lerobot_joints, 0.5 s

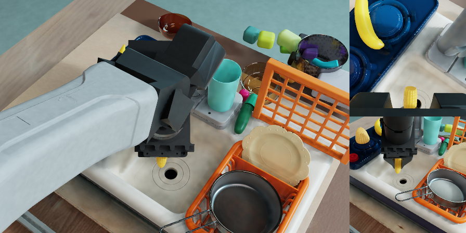R joints 2 73 48 -41 -18 -30, 253 42 32, 37 33 -87, 60 -80 -5, 15. Camera 17 -154 552, 48 34 -81, 58 -81 0
{"j1.pos": 2.3, "j2.pos": 73.5, "j3.pos": 48.3, "j4.pos": -41.1, "j5.pos": -18.0, "j6.pos": -30.3, "grip.pos": 21}

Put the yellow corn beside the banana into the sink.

{"j1.pos": 1.6, "j2.pos": 74.3, "j3.pos": 41.3, "j4.pos": -27.5, "j5.pos": -18.9, "j6.pos": -28.4, "grip.pos": 0}
